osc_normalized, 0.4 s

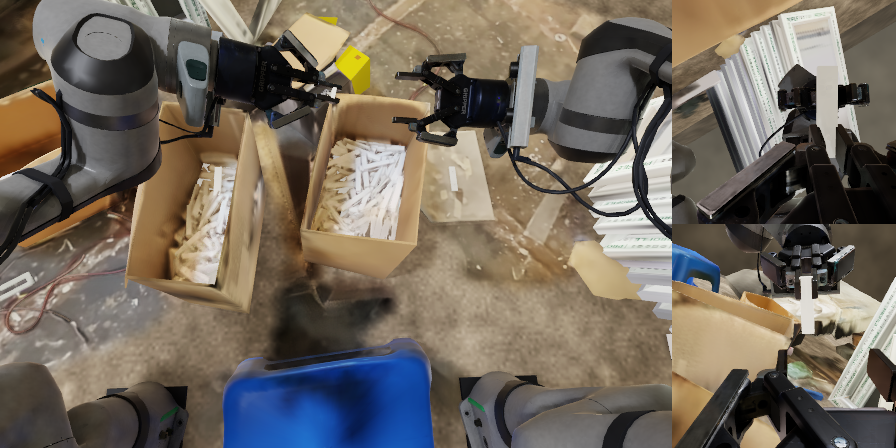R 503 -131 400, 7 100 3, 90 -8 43, 64. L 484 -24 439, 1 -93 -37, 86 -18 47, 14. Camera 127 -17 907, 31 -2 -95, -3 -100 1

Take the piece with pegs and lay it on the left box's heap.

[-0.024, -0.279, 0.001, 0.012, 0.000, -0.005, -1.00, -0.082, 0.207, -0.020, 0.243, -0.153, -0.142, 1.00]
